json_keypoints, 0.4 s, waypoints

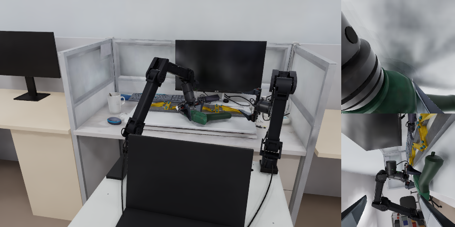R 308 -189 144, 50 86 -2, -14 6 -99, 88. L 321 54 29, -29 -33 -90, 80 -60 -4, 69. Camera -964 -97 593, 90 20 -39, 22 -98 1
{"right": {"points": [247.9, -292.4, 146.4, 315.8, -191.8, 197.3, 300.7, -185.5, 90.7]}, "left": {"points": [355.2, 93.4, 136.8, 356.3, 27.5, 27.1, 285.2, 80.9, 30.4]}}

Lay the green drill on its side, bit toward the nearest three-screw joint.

{"right": {"points": [248.2, -292.5, 146.3, 315.9, -191.8, 196.9, 300.8, -185.5, 90.8]}, "left": {"points": [355.3, 93.3, 128.6, 338.4, 41.4, 19.1, 300.4, 70.0, 21.8]}}
